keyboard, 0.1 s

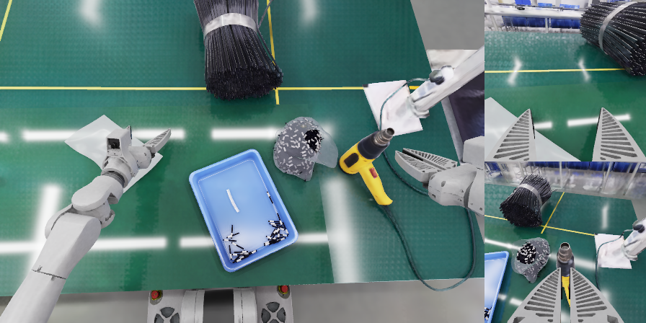R 402 580 217, -19 74 64, 96 1 28, 13. L -258 815 373, 12 57 81, 99 -9 -9, 119. Camera 834, 5 95 32, 100 -5 0

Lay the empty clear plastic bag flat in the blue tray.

L> a2 s6
